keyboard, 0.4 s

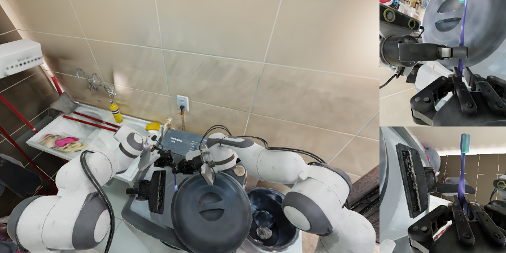R -102 859 508, -93 33 -16, -33 -94 -3, 14. L -114 858 546, 69 72 -10, -72 68 -14, 17. Camera 1034, -2 71 70, 100 3 0

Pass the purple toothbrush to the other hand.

R> x13 L> w1 z19
